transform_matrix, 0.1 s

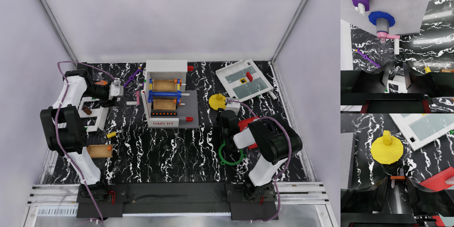R 354 -246 21, 88 -13 -46, -14 -99 2, 53. L 383 258 146, 18 -72 -67, -96 2 -27, 39. Camera -183 11 959, 52 1 -86, 0 -100 -1
right matrix: 0.454 -0.140 0.880 0.354 -0.044 -0.990 -0.135 -0.246 0.890 0.022 -0.456 0.021; gripper: 0.053
left matrix: -0.207 -0.962 0.176 0.383 -0.697 0.019 -0.717 0.258 0.686 -0.271 -0.675 0.146; gripper: 0.039

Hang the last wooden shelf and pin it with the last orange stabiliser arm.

right gripper: 0.011
left matrix: -0.207 -0.963 0.175 0.383 -0.698 0.020 -0.716 0.258 0.686 -0.270 -0.676 0.146; gripper: 0.038
